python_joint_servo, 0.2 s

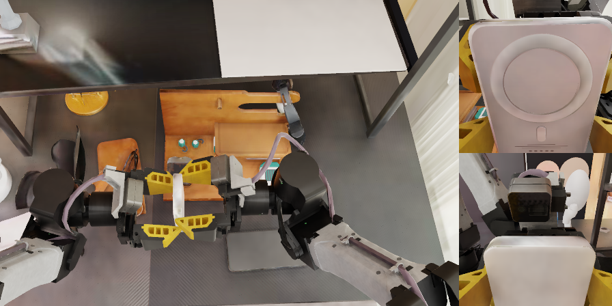R joints 28 84 34 47 -62 -1, 239 18 232, 0 100 -1, 100 0 -3, 66. L joints -18 88 25 63 73 -2, 237 34 194, -1 -100 -1, -100 1 3, 66. Camera -2 0 889, 44 -8 -90, -4 -100 7
right.servo_j([0.483, 1.469, 0.600, 0.820, -1.084, -0.010])
right.gripper.move(0.066)
left.servo_j([-0.306, 1.535, 0.438, 1.097, 1.276, -0.036])
left.gripper.move(0.066)

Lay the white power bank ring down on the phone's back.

right.servo_j([0.481, 1.471, 0.603, 0.820, -1.085, -0.011])
right.gripper.move(0.051)
left.servo_j([-0.306, 1.534, 0.438, 1.097, 1.276, -0.036])
left.gripper.move(0.094)
